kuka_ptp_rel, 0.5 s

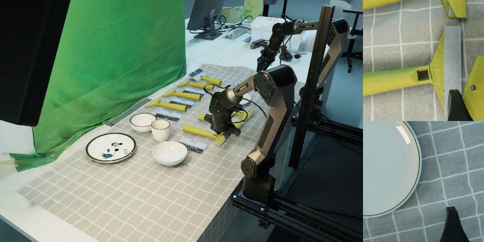R joints -21 75 -51 2 48 -13, 265 -378 139, 32 -4 -95, -18 -98 -1, 38. L joints -19 78 -31 -45 37 109, 203 126 57, 13 -50 -86, -99 2 -16, 27. Camera -250 1087 746, 48 -71 -52, -83 -56 0

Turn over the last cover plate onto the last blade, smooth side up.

R: PTP_REL {A1 0.15, A2 0.00, A3 0.14, A4 -0.07, A5 -0.15, A6 0.16}
R: GRIP(37.3)
L: PTP_REL {A1 -0.04, A2 -0.02, A3 0.00, A4 -0.03, A5 -0.01, A6 -0.05}
L: GRIP(20.8)
